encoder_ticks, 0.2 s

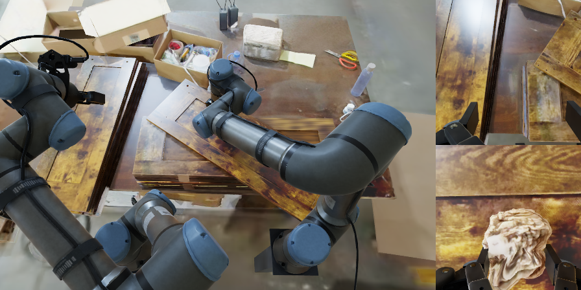R joints -48 -103 -105 -62 90 78, 487 -33 237, 0 -1 -100, -59 -81 1, 58. L joints -44 -54 -111 -84 70 41, 376 372 525, 48 1 -88, 1 -100 -1, 88. Camera -103 -38 1174, 46 2 -89, 1 -100 -2
1506,876,848,1347,3070,2931,58,1546,1429,788,1096,2849,2517,88

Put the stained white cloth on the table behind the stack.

1461,894,889,1291,3071,2885,18,1546,1429,788,1096,2849,2517,88
